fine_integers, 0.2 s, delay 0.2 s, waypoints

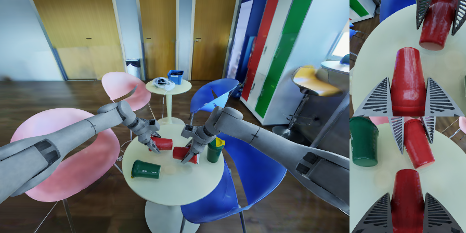R 586 -32 64, 26 37 -89, 95 -28 16, 88. L 661 123 65, 28 -42 -87, -96 -4 -28, 94. Base. Camera 48 25 662, 84 0 -54, 0 -100 0
58626,-3174,6418,-23178,-17930,-6658,8831,66125,12263,6482,20612,-21014,7738,9402,0,0,0

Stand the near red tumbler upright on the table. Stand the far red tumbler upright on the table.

58626,-3174,7818,-22478,-19089,-7144,7863,66125,12063,8082,20030,-21995,8206,8345,-87,0,0
